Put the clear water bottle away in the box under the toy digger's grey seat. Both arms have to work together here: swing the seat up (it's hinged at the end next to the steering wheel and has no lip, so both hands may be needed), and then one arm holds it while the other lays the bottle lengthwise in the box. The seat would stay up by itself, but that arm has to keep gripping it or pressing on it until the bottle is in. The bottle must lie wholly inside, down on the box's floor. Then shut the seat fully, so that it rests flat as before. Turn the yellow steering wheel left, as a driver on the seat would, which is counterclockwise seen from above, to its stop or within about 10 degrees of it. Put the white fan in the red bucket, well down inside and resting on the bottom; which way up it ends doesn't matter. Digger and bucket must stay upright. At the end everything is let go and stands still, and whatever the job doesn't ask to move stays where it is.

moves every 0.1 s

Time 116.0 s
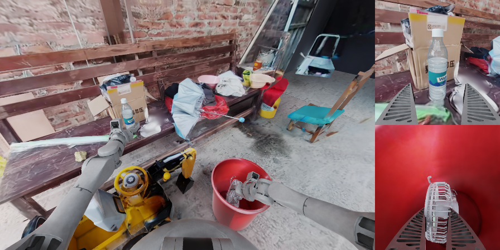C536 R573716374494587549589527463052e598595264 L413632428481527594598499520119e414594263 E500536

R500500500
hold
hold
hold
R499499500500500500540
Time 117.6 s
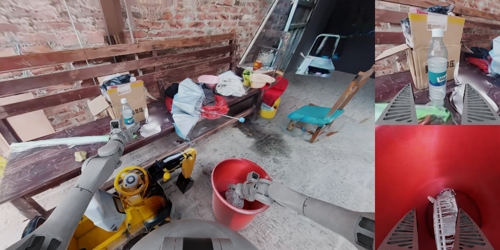C536 R573716374494587549589527463095e599594263 L413632428481527594598499520119e414594263 E500536

R501490495
R502480489
R505470478
R506463471
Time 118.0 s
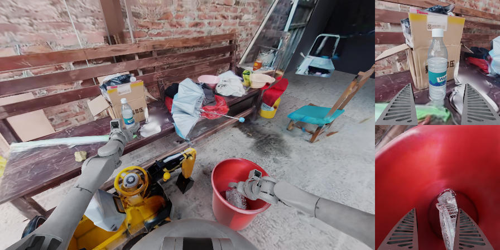C536 R572705371494586550589527463095e607591259 L413632428481527594598499520119e414594263 E500536

R507457473
R507454477
R505450486e524480484
R504449491e520481489
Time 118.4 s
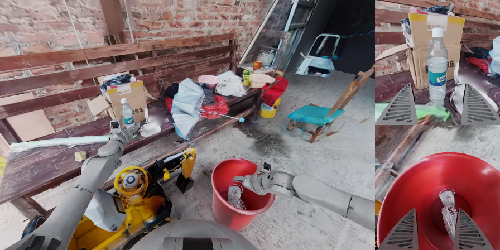C536 R574683366494586551589528463095e618582252 L413632428481527594598499520119e414594263 E500536

R495456485499498500500
R491456487501496499500
R484458486503494498500
R477461484505492498500
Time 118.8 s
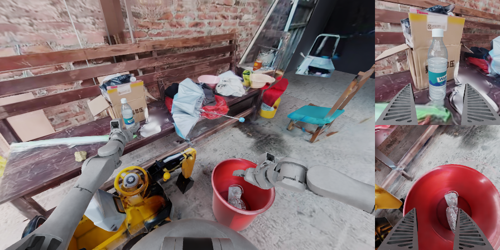C536 R568664362492584553591527470095e625574249 L413632428481527594598499520119e414594263 E500536

R468466480507488498500
R464470478509486497500
R460472475509485497500e505495483
R458472474509485497500e503498483
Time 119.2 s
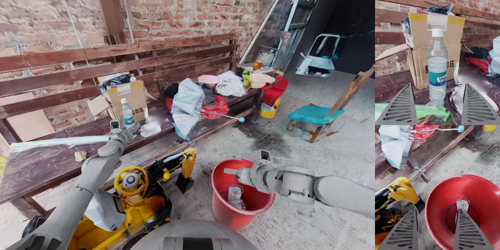C536 R553649356484576563596526493095e628569245 L413632428481527594598499520119e414594263 E500536

R457480467507485497500
R457476471508485497500
R458473474509485497500
R457475472509484497500
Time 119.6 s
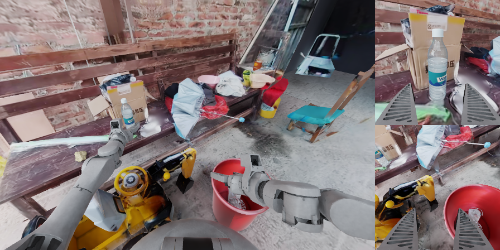C536 R535637347473567569596520518095e629569241 L413632428481527594598499520119e414594263 E500536

R457475472509484497500e495510488
R457475472508485497500e492516488
R473491476502491499500
R491499490
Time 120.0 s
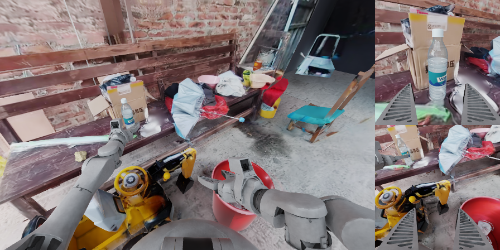C536 R523629340464561570593514534095e627572238 L413632428481527594598499520119e414594263 E500536

R499502497
R499502497
R499502497
R499502497
R500502497
R500502497
R500502498
R499501498
R499501498
R500501498
R500501498
R500501498
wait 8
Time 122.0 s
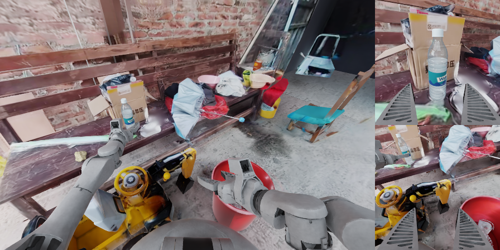C536 R522629339464562570593515535095e627572238 L413632428481527594598499520119e414594264 E500536

L499502506500499500475
L498503512501499500475
L497500515501499500491
L497500515
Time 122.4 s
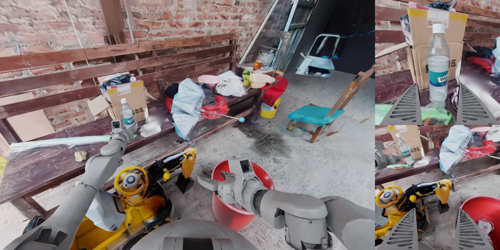C536 R522629339464562570593515535095e627572238 L411634432480527594598499521093e415593268 E500536

L498500516
L498500516
L498499515
L498498514
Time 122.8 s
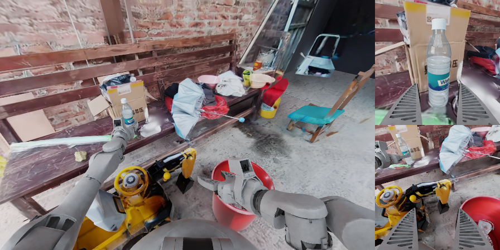C536 R522629339464562570593515535095e627572238 L410635437479527594598499521093e417591274 E500536

L498499513
L499499512
L499498511
L499498510
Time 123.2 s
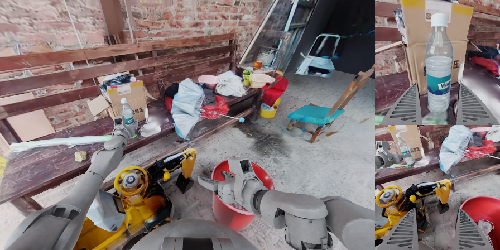C536 R522629339464562570593515535095e627572238 L409636441479527594598499522093e418589278 E500536

L500498509
L500498508
L500498508
L500499507
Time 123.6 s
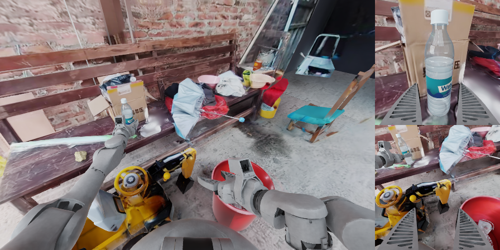C536 R522629339464562570593515535095e627572238 L409637444479527594598499522093e419588281 E500536

L500498507
L500498506
L500498506
L501498506
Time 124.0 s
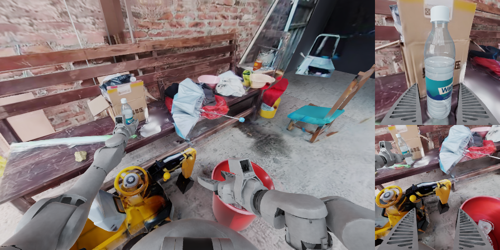C536 R522629339464562570593515535095e627572238 L408637446479527594598499522093e420586284 E500536

L501498506
L500498506
L500498506
L500498506
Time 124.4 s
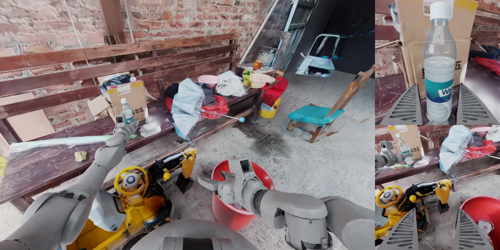C536 R522629339464562570593515535095e627572238 L408638447479527594598499522093e420585286 E500536

L501498506
L501498506
L501498506
L501497504
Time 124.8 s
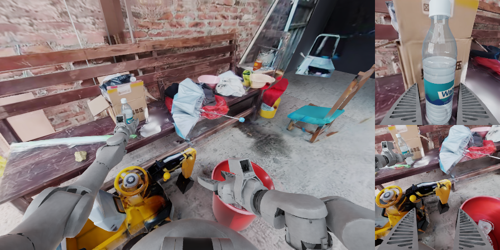C536 R522629339464562570593515535095e627572238 L408638449479527594598499522093e421584288 E500536

L501496502
L501497502
L501498501
L501498501
L501498501
L501498501
L501498501
L501498501
L501498501
L501498501
L501498501
L501498501
hold
